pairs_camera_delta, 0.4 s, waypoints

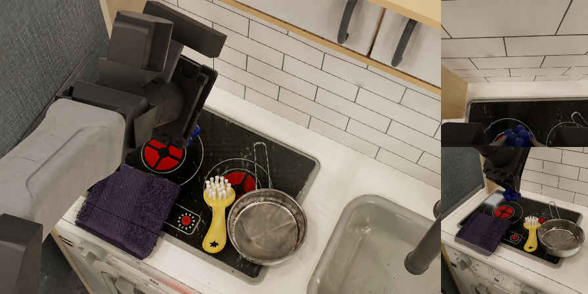R -52 -32 867, 35 -17 92, 85 46 -24, 25. Camera 828, 0 -45 -89

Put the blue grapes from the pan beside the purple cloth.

position x=+3 y=+5 z=+27 rotation rx=-0.3 ry=-0.3 rz=-0.4 grip=-25
